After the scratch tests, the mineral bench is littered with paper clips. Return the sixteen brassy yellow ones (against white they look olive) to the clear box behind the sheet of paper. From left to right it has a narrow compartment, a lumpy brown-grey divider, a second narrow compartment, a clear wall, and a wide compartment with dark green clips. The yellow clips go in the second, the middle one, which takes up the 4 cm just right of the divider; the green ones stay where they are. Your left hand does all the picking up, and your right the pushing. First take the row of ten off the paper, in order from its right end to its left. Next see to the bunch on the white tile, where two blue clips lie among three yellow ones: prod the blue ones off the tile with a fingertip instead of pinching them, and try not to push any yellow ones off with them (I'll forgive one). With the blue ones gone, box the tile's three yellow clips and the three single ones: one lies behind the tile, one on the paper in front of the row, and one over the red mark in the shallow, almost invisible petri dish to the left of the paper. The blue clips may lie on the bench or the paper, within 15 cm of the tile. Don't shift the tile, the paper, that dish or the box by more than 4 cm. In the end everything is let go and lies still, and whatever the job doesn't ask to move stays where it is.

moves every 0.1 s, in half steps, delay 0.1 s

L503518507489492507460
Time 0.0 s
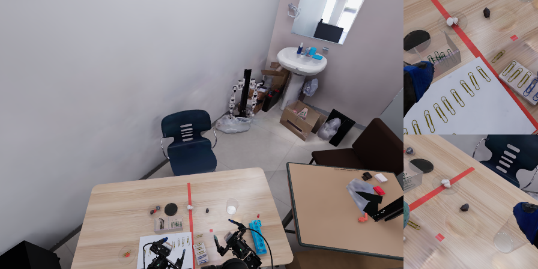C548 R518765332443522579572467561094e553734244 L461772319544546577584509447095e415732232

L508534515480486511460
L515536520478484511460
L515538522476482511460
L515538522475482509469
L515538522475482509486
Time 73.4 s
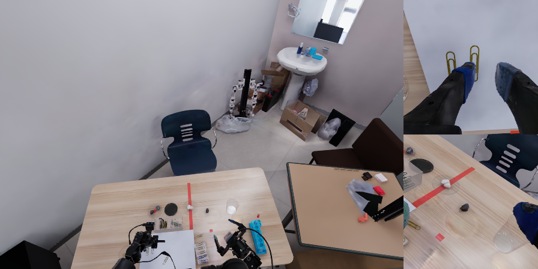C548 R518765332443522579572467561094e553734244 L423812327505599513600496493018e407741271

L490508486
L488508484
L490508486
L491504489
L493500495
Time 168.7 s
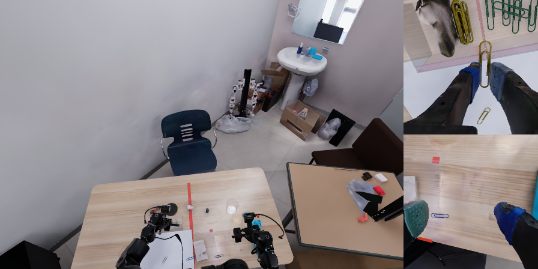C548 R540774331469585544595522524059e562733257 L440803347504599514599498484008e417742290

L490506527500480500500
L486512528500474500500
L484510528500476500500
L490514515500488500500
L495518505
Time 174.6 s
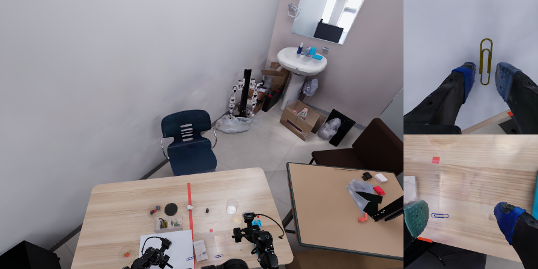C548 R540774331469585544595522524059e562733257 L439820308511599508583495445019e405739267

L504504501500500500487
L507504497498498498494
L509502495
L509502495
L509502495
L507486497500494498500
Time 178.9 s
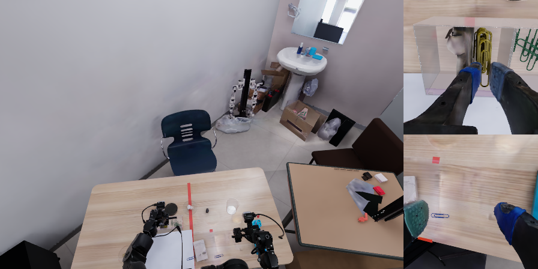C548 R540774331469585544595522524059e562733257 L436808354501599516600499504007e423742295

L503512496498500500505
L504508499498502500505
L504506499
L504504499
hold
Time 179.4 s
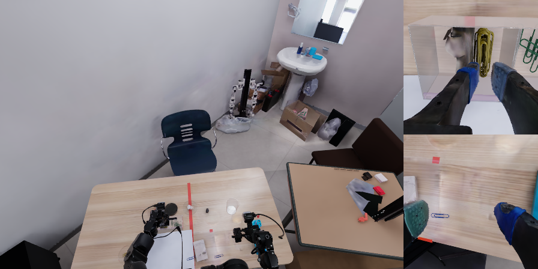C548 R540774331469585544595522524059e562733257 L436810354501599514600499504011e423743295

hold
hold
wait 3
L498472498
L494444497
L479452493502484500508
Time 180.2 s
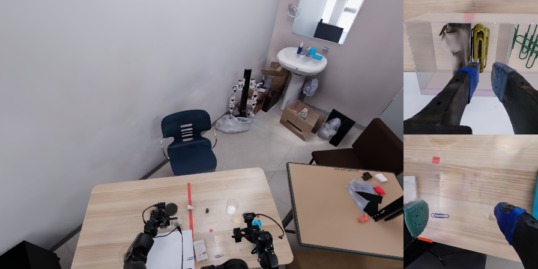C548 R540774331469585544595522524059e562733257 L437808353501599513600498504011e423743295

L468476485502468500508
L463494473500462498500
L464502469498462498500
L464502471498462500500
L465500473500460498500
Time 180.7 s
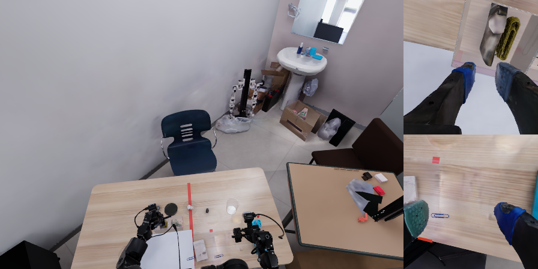C548 R540774331469585544595522524059e562733257 L428803349496599514595499531019e417743289

L463500473500460498500
L461500474500460500500
L461502474500462500500
L476506470499460492500
L472504470501458494500
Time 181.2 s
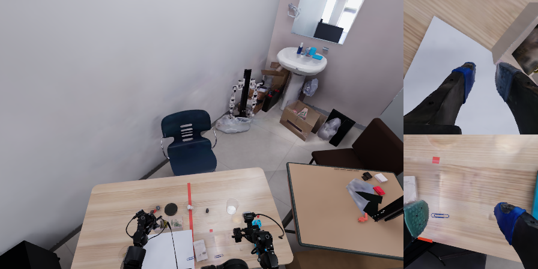C548 R540774331469585544595522524059e562733257 L417804342490599512579501561019e420747282

L469504473503458496500
L470506471501460496500
L470506471501460496500
L467506473501458496500
L469510473501458494500
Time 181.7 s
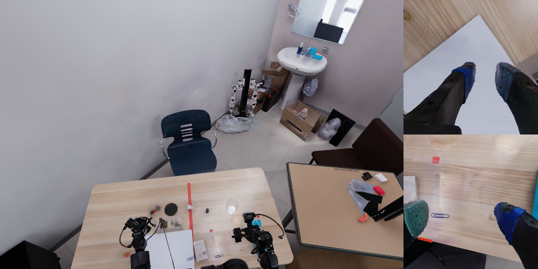C548 R540774331469585544595522524059e562733257 L408805335487599508553500585019e431753279

L469510475501460496500
L467510475500460498500
L469510479503458496500
L467510477503458496500
L467512477502460498500
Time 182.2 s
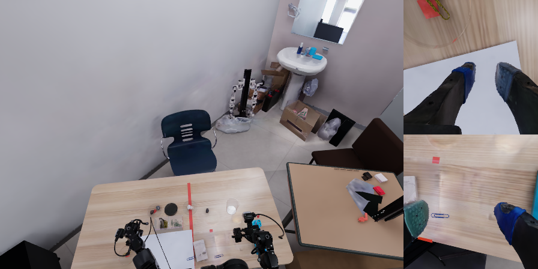C548 R540774331469585544595522524059e562733257 L399808328486599503521500598019e439753284

L469512477502460498500
L473514478503458496500
L471514480503458496500
L474516482503462496500
L480514485503468496500
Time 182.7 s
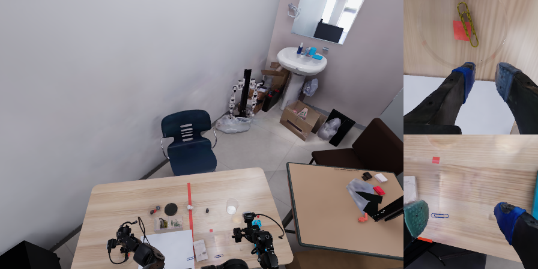C548 R540774331469585544595522524059e562733257 L390811321485599499486499599019e443749293

L484510488503474496500
L491504495502484498500
L489502494502488500500
L489504492500486500500
L485506490500484498500
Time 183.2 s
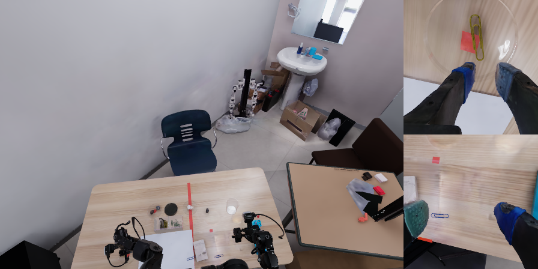C548 R540774331469585544595522524059e562733257 L387813319486599497471499596019e441746298

L487504494502484498500
L487504492502484500500
L491504495502486498500
L492502497500492498500
L494500497
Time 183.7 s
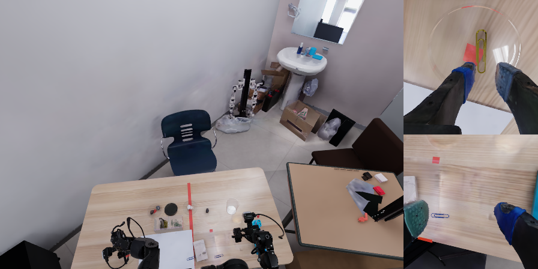C548 R540774331469585544595522524059e562733257 L385815317487599496461499592019e439743301

L500498500
hold
hold
L499514496500496500500
L501528492
L503526494
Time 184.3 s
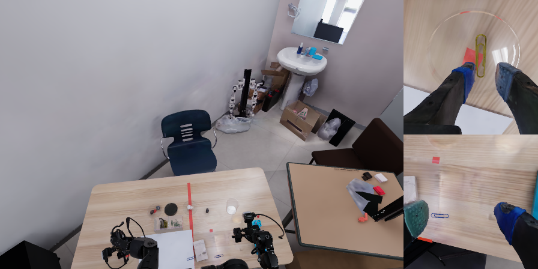C548 R540774331469585544595522524059e562733257 L384816317487599496459498591019e438743301

L501518492
L501514494
L505516491
L505512493500498500487
L501506494500498500487
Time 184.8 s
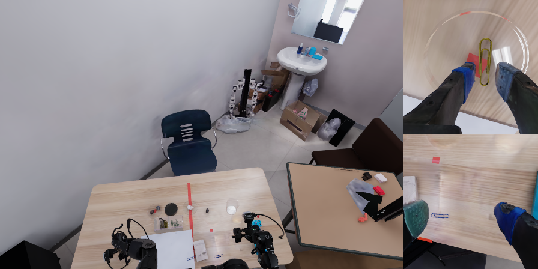C548 R540774331469585544595522524059e562733257 L385820316487599496458498591015e436744300

L503506494500500498495
L505506495
L505506495
L505506495
L500488498500504500500
L498470500500510500500
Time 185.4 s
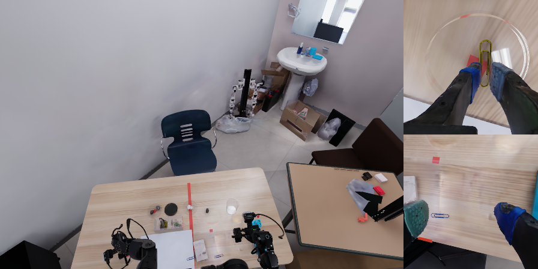C548 R540774331469585544595522524059e562733257 L384820316486599496458498591008e436744300

L516432512500524500500
L531402523499534504500e563510495
L520432519501520506500e541508494
L495472507501506506500
L492494497
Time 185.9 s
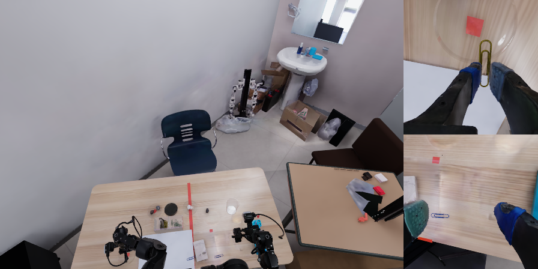C548 R540774331469585544595522524059e562733257 L390807319488599498476499597008e446745299

L494494499
L496496501
L496496501
L496496501
L496496501
L496496501
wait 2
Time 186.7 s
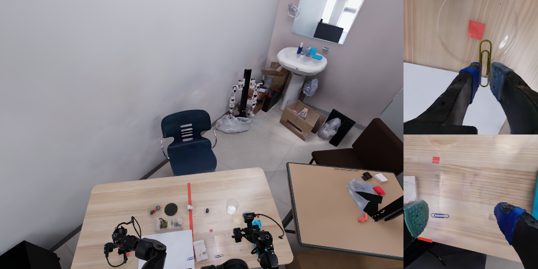C548 R540774331469585544595522524059e562733257 L390806319487599498476499597008e446746299

hold
L519498509500516500500
L538498517500534500500
L553502524500542498500
L552502519500540500500
L546498519500540502500
L546500515498542502500
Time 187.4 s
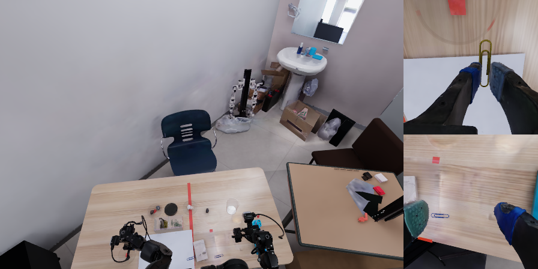C548 R540774331469585544595522524059e562733257 L398805324486599503505498600008e451748294

L550500519498542500500
L548500519498542500500
L550500519500542500500
L550500519500542500500
L550500519498542500500
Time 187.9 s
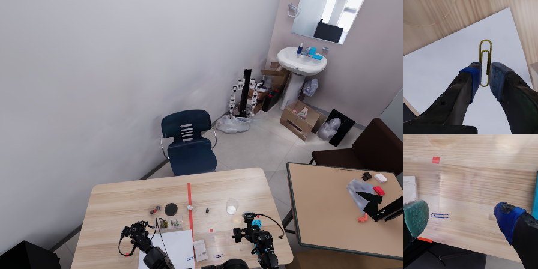C548 R540774331469585544595522524059e562733257 L409804329487599507541499591008e452753285

L550500519498540498500
L552500521500540498500
L550500521500542500500e487508480
L549500523500542500500e478508485
L539500522498542502500
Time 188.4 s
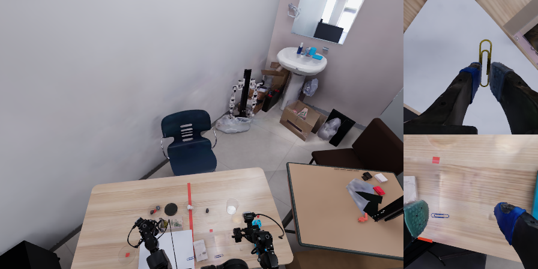C548 R540774331469585544595522524059e562733257 L423804335492599512571498570008e452754281

L539500528498542500500
L540500532498540498500
L533496541500540500500e463496517
L528498544502540500500e454494522
L516500543499540504500
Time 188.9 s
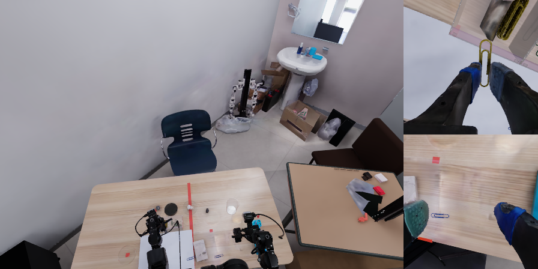C548 R540774331469585544595522524059e562733257 L432803343497599514592497539008e447754283

L520500547500542500500
L516506545500540500500
L509514534500534500500e469484530
L509514521498524500500e471486520
L497516508499512504500
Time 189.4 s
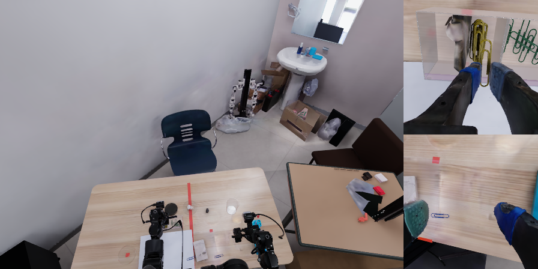C548 R540774331469585544595522524059e562733257 L437804353501599515600498507008e441750291

L501518504
L502520498
L502518498
L504518501e487496504
L504518501e485496504
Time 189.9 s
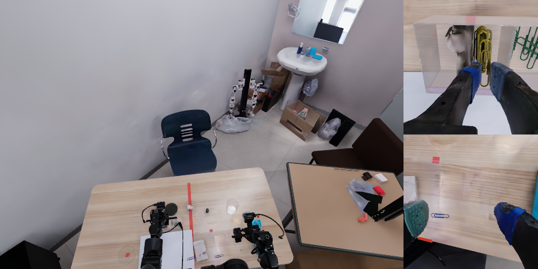C548 R540774331469585544595522524059e562733257 L437808354501599515600498504008e439750292

L496510501
L500506502500498500505
L502504502500498498505
L504502503
L504500503
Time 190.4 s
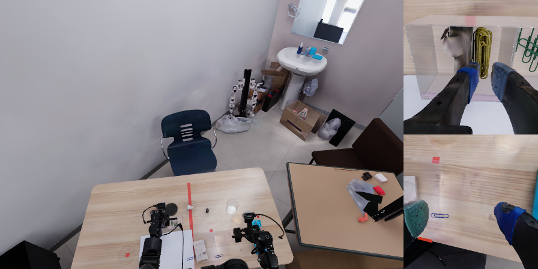C548 R540774331469585544595522524059e562733257 L436811353501599514600499504011e437749292

L504500503
L504500503
L504500503
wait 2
L500470500
L498442498
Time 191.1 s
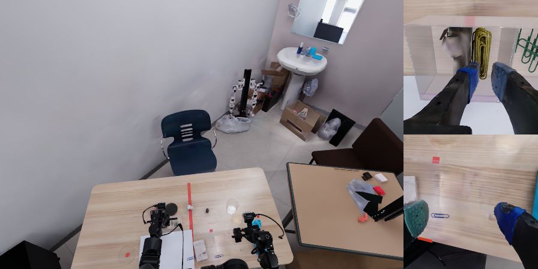C548 R540774331469585544595522524059e562733257 L437810353501599514600498504011e437750291

L499436482518500503500
L498446457532500504500
L499458433536502503540e467528378
L497454437540502504540e465514378
L498452439540504506533
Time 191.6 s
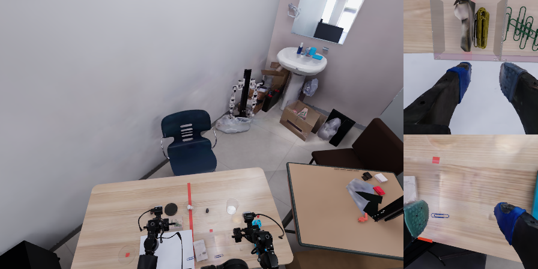C548 R540774331469585544595522524059e562733257 L436796345499594535600499504036e433754273

L507456436538502503514
L500456439538500503505
L498458439536502505500
L497476463520500503500
L498494484
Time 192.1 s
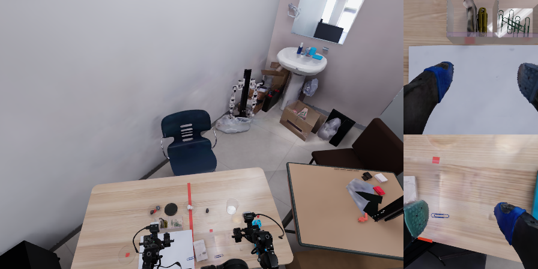C548 R540774331469585544595522524059e562733257 L436786333497578563600501502059e431751246

L496496499
L496498499
L496498499
hold
hold
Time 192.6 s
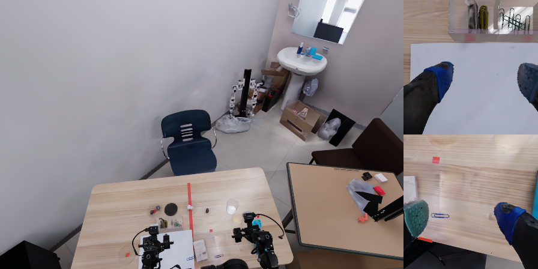C548 R540774331469585544595522524059e562733257 L436785331497577564600502503059e431749243

hold
hold
hold
hold
hold
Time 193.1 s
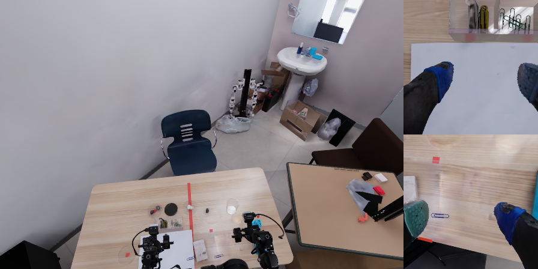C548 R540774331469585544595522524059e562733257 L436785331497577564600502503059e431749243

hold
hold
hold
hold
hold
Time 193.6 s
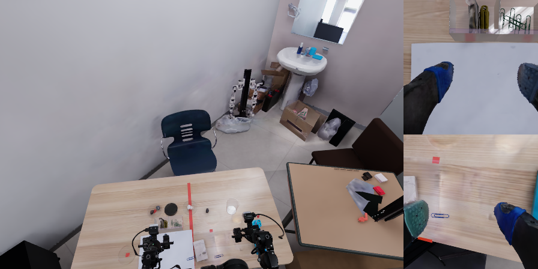C548 R540774331469585544595522524059e562733257 L436785331497577564600502503059e431749243

hold
hold
hold
hold
hold
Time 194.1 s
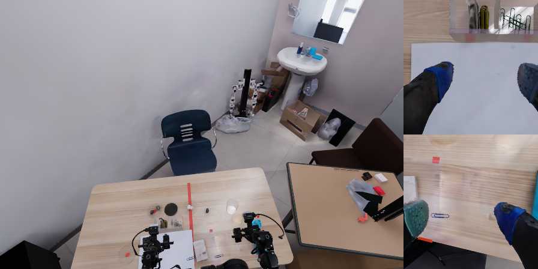C548 R540774331469585544595522524059e562733257 L436785331497577564600502503059e431749243

done
